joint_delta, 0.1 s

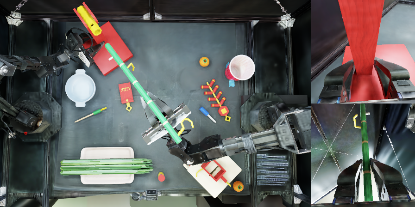R joints 17 9 18 -115 82 -60, 49 15 382, 76 58 30, -60 80 -4, 13. L joints 63 17 59 -151 58 173, 319 216 56, 57 -75 -34, -80 -60 -1, 32. Camera -6 4 1005, 6 -2 -100, 0 -100 2

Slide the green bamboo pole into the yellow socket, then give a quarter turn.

R500500500500500500487 L480482530492511503468
